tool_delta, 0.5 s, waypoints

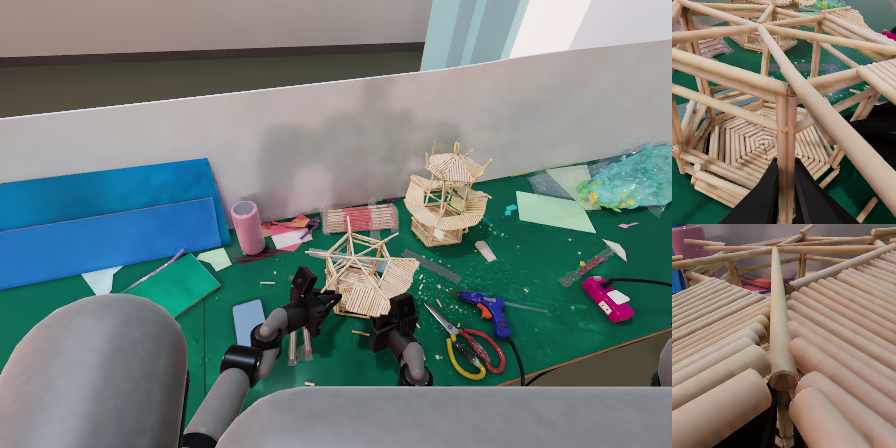R 86 652 389, -45 14 88, 89 10 44, 9. L 4 648 406, 80 22 56, 60 -14 -79, 9. Base. Camera 714, 0 72 70, 100 -1 0

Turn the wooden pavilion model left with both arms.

R501516501527497496491 L498516503526504495491 B500500500
